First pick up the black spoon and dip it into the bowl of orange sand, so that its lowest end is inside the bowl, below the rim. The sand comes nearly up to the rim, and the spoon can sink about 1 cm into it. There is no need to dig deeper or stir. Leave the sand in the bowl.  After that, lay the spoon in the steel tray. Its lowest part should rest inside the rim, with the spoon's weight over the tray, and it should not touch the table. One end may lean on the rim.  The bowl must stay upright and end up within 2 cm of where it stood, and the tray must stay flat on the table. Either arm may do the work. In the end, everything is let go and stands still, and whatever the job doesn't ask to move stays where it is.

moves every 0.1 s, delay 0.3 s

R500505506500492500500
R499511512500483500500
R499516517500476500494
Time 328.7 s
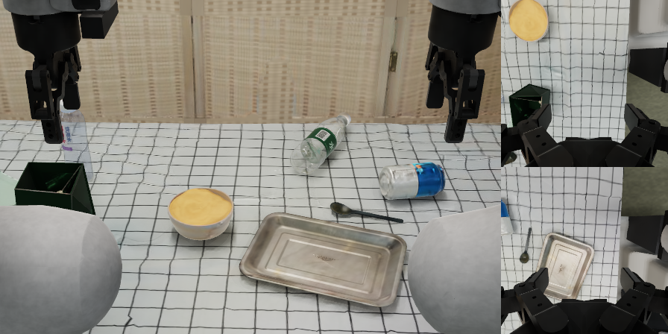C532 R567596431500600501501501400085e568512312 L442596432499600501499501400085e443513313

R499521521499472500494
R500524522498471500494
R500524523498470500500
R501523524498470499500
R501522525499470499500
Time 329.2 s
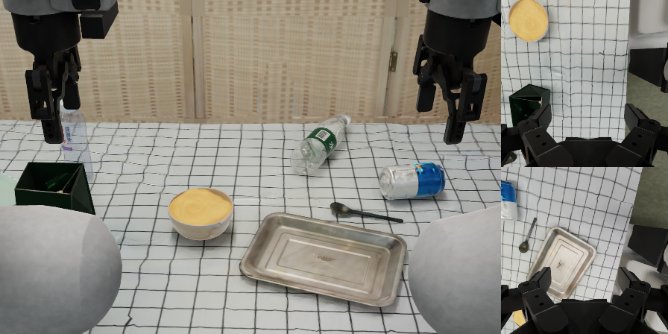C532 R566599435499600503522503402078e570511316 L442596432499600501499501400085e443513313

R501521526499470499494
R500521525499470499494
R500521525499470499494
R501522525498470499500
R501522525498470499500
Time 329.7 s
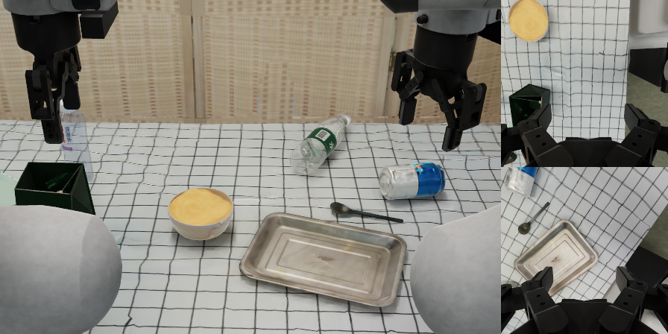C532 R565606442499600502555502416072e573507326 L442596432499600501499501400085e443513313

R501523526499470499500
R501523526499470499494
R501523526499470499494
R501523525499470499494
R502523526499470499500
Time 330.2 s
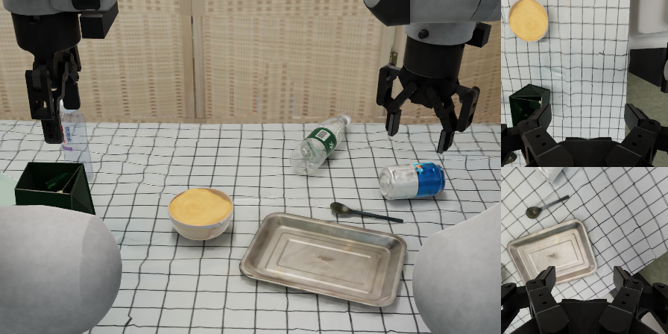C532 R564613449498600501581502441067e574505338 L442596432499600501499501400085e443513313

R502523526499470499500
R501523526499470499500
R500523526499470499494
R500524525499470499494
R499524525499470499494
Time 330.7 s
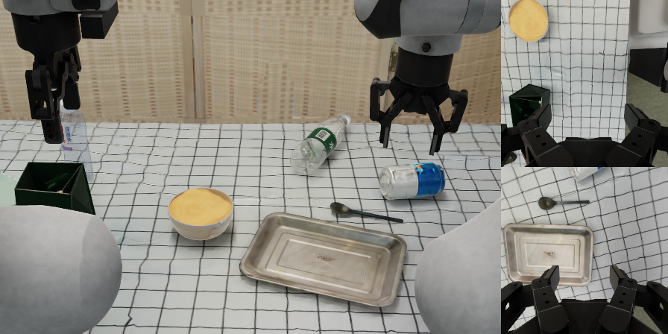C532 R564619457498600501596502473060e573504349 L442596432499600501499501400085e443513313

R499525525499470500500
R499525525499470500495
R499525525499471501500
R499525525499471500495
R498526525499471500500
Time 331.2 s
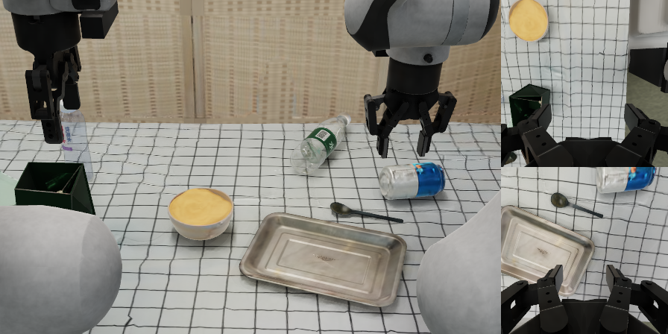C532 R564626464500600500599500510051e570505360 L442596432499600501499501400085e443513313

R498526525500471500500
R498526524500471501500
R499527524499471501495
R499527523499471500495
R499528523499471500494
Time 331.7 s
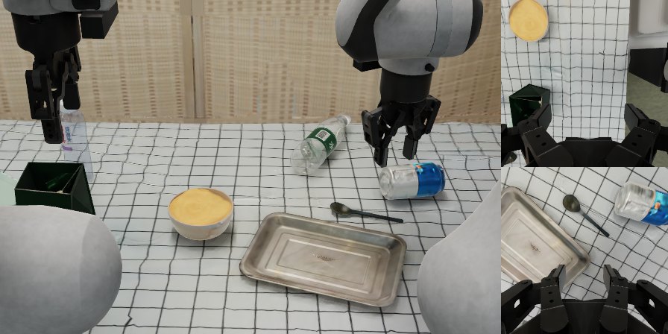C532 R563633471500600500589500545046e567507370 L442596432499600501499501400085e443513313

R498528523500470500500
R497529522500470501495
R498529521500471501500
R500529519500473501500
R500527517500476501500
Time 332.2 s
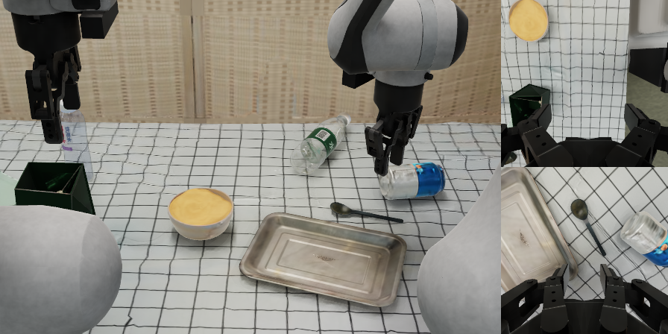C532 R562640477501600500568500574037e564510380 L442596432499600501499501400085e443513313

R500524514500479501500
R500518511500486501500
R499516509500488501500
R499514508500489501500
R499515507500489501500
